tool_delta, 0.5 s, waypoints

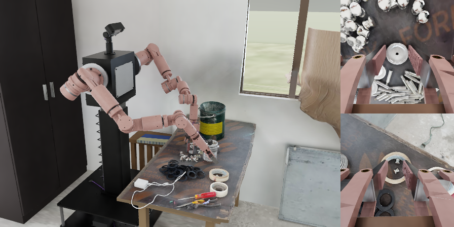R 234 823 1542, 59 80 11, 18 0 -98, 27. L 129 913 1831, -4 100 -6, -73 1 69, 40. Camera 929, 0 34 94, 100 0 0

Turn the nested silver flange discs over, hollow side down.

R500500500500500500499 L498501500500500500495
